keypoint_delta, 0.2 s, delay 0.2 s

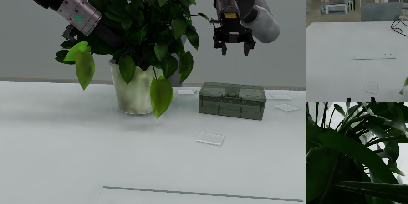R -22 112 597, 74 65 18, 23 0 -97, 7. L 190 74 604, -8 50 -86, -100 -1 9, 43. Camera 245, 0 32 95, 100 -1 0

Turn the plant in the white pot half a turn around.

R499493500493499533508499462 L500500500496500500505500500
